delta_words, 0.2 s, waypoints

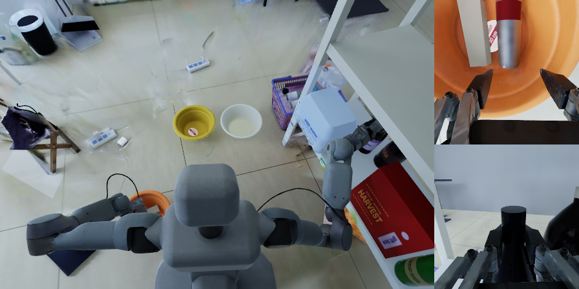R 769 972 680, 88 0 47, 47 0 -88, 27. L -443 1473 356, 6 100 -4, 42 -7 -90, 65. Camera 1618, -1 86 50, 100 1 0

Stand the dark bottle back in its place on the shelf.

R left 39 down 2 near 30 ccw 1 close 27 L right 2 up 41 away 1 tipaway 0 open 1
